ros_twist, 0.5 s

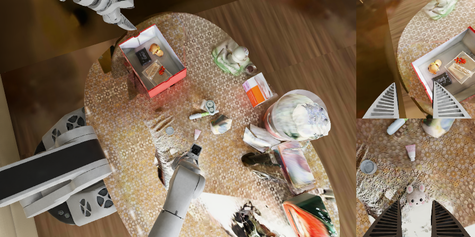R 468 -206 70, 10 7 -99, 59 -81 0, 67. L 519 411 242, 42 11 -90, -34 -90 -26, 75. Camera 432 -170 1118, 8 14 -99, 90 -44 1

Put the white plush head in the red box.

right_twist: {linear: {x: 0.010, y: 0.006, z: -0.095}, angular: {x: -0.04, y: -0.03, z: 0.19}}
right_gripper: {position: 0.068}
left_twist: {linear: {x: 0.000, y: 0.000, z: 0.000}, angular: {x: 0.00, y: 0.00, z: 0.00}}
left_gripper: {position: 0.076}
